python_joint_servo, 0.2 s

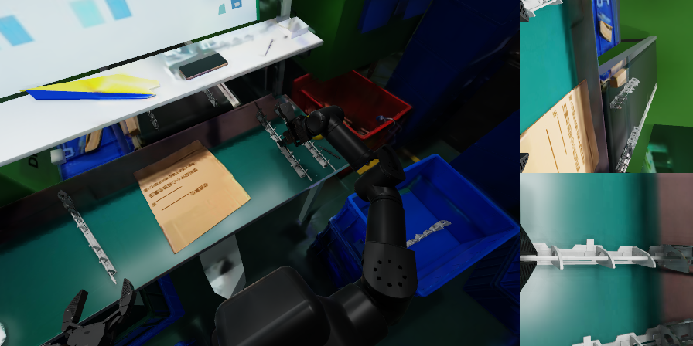R joints -70 -53 54 -65 -91 67 -22, 629 -427 34, 47 -1 -88, -2 -100 1, 5. L joints 32 11 53 -156 36 51 -33, 371 342 161, 93 -25 -27, -26 -97 1, 108. Camera 96 -1 864, 46 -26 -85, -49 -87 0
right.servo_j([-1.220, -0.931, 0.941, -1.137, -1.587, 1.167, -0.386])
right.gripper.move(0.005)
left.servo_j([0.556, 0.199, 0.930, -2.716, 0.626, 0.894, -0.580])
left.gripper.move(0.108)

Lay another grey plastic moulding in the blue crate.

right.servo_j([-1.271, -0.932, 0.927, -1.131, -1.619, 1.232, -0.420])
right.gripper.move(0.000)
